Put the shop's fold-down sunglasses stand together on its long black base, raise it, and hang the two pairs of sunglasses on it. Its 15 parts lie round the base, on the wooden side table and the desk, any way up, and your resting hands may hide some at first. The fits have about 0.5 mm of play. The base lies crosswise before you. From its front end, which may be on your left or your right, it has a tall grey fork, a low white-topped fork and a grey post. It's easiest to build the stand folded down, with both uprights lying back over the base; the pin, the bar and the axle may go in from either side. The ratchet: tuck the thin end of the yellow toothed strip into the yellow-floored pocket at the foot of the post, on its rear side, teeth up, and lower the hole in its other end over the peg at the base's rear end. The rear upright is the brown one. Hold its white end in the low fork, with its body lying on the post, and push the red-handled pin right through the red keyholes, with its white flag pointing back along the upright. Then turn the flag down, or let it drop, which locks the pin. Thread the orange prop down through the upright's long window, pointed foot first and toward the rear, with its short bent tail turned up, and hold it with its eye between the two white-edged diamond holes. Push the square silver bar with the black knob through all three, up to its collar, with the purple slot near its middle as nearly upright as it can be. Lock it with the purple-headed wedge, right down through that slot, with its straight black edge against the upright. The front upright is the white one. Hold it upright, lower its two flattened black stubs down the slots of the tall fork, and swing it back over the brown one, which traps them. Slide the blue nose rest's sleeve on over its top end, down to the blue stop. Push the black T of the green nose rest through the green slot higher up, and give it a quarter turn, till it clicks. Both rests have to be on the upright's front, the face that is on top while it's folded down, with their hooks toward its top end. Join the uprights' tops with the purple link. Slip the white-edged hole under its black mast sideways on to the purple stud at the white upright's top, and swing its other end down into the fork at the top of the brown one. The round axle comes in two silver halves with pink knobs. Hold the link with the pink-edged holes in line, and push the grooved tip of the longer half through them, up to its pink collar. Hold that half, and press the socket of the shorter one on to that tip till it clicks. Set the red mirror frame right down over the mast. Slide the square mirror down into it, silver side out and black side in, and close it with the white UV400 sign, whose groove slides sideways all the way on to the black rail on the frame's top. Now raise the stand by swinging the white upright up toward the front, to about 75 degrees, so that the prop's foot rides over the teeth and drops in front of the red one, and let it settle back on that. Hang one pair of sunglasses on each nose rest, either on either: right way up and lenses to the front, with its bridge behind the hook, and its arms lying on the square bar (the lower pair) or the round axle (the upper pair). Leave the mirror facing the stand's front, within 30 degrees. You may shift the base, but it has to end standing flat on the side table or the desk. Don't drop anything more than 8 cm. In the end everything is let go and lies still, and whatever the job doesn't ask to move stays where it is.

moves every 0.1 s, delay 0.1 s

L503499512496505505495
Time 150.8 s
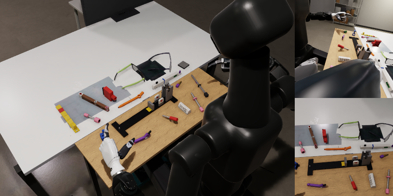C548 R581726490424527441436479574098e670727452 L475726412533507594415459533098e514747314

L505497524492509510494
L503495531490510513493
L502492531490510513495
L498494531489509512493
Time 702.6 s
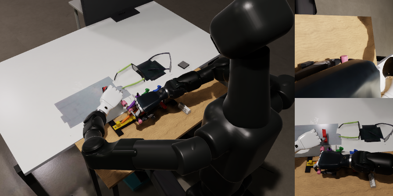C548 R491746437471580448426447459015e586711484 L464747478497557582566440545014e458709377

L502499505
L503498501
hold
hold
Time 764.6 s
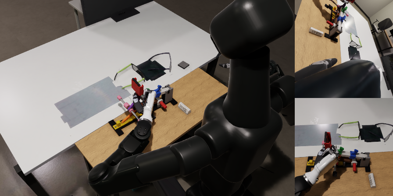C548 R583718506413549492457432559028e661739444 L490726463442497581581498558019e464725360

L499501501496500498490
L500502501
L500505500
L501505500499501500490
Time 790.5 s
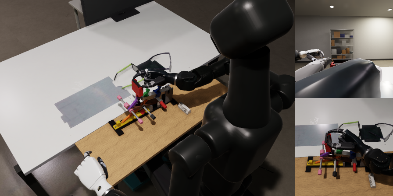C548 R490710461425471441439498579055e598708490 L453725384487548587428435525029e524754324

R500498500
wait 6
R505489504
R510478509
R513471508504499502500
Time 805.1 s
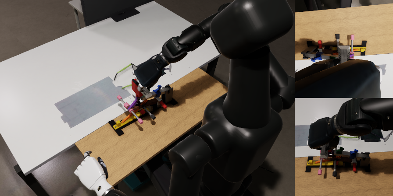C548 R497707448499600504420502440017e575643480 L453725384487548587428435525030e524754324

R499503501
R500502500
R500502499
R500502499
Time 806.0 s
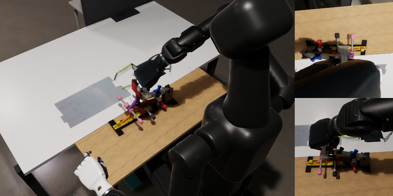C548 R497708448499600504420502440017e575644480 L453725384487548587428435525030e524754324

R498499502
R498500502
R498500502
R498500502
R498499503
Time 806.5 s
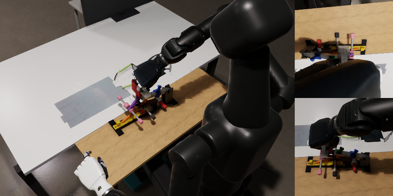C548 R497708449499600504420502440017e575644480 L453725384487548587428435525030e524754324

R498499503
R498499503
R498500503
hold
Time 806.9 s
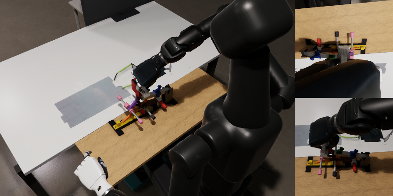C548 R496708450499600504420502440017e575644480 L453725384487548587428435525030e524754324

hold
hold
hold
hold
R499500501
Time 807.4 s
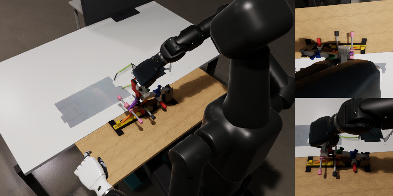C548 R496708450499600504420502440017e575644480 L453725384487548587428435525030e524754324

R499499502
R499499502
R499499502
R499499503
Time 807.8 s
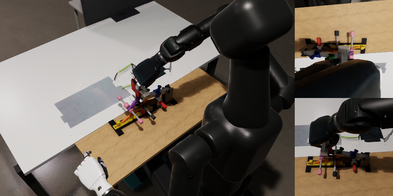C548 R495707450499600504420502440017e575644480 L453725384487548587428435525030e524754324

R499499502
R499499502
R499500502
R499500502
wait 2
R500499500498501499490
R501498499496501497490
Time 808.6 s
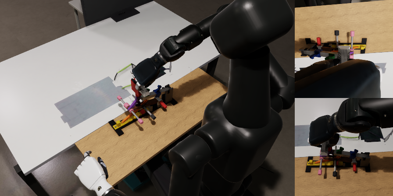C548 R495707450500600503420502440017e575644480 L453725384487548587428435525030e524754324

R500497499496501497490
R500498499496500497490
R501498499496500497490
R501498498496500497490
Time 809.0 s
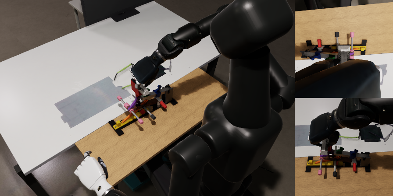C548 R495707451504600498420502441017e574645480 L453725384487548587428435525030e524754324

R501498497496500497490
R501498496495499498490
R501498496497499499490
R501499497
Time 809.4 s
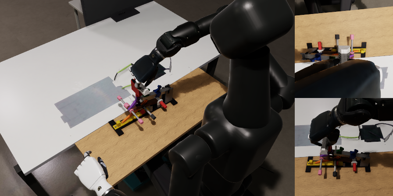C548 R495707451506600494420501440017e574646481 L453725384487548587428435525030e524754324

R501499497
R501499497
R501499498
R501499498
hold
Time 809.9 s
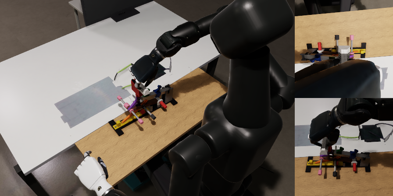C548 R496706450506600494420501440017e574646481 L453725384487548587428435525030e524754324

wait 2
R499500501
R499501502501500500490
R499501502502500501490
R498501502
R498501503502500501490
R498501504
R498501503
R499501501
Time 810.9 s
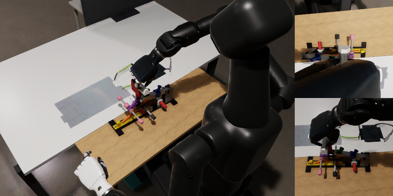C548 R495707451506600495420502440017e574646481 L453725384487548587428435525030e524754324

hold
hold
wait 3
R499500502502500502490
R499501503503500502490
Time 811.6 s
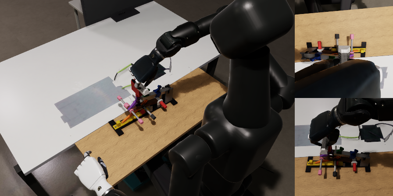C548 R495707452504600497420501440017e574646481 L453725384487548587428435525030e524754324

R499501502
R499501503
R499501503
R499501503
R499500504
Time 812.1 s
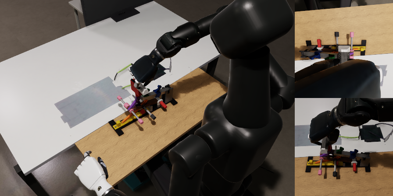C548 R494707452504600498420501440017e574646481 L453725384487548587428435525030e524754324

R498500504500501499490
R498500504
R499500503
R499500502
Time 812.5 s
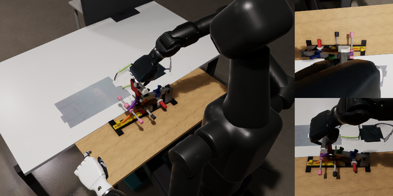C548 R494707452504600497421502439017e574646480 L453725384487548587428435525030e524754324

R499500502
R499500503
R499500502
hold
hold
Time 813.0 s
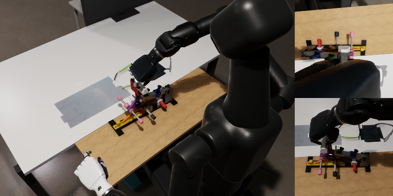C548 R494707452504600497420502440017e574646480 L453725384487548587428435525030e524754324

hold
R500499501498500500490
R500499501497500499490
R500499501497500498490
R499499500497500498490
R500499498496499498490
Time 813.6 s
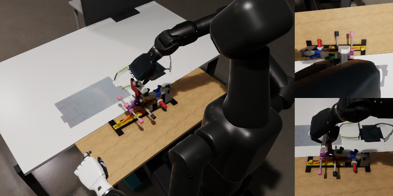C548 R493706454506600495420502441017e573646480 L453725384487548587428435525030e524754324

R501498498496499498490
R502499497497499498490
R502499495
R502499495
